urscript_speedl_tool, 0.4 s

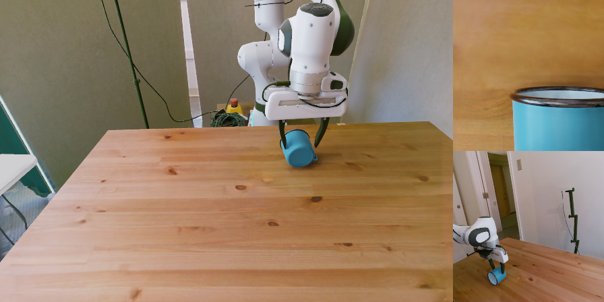R 187 411 629, 0 100 -1, 100 0 2, 84. Camera 480, -3 56 83, 100 5 0

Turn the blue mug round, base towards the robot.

speedl(in_tool([0.001, 0.000, 0.026, 0.00, 0.00, 0.00]), a=5)
rq_move(0)
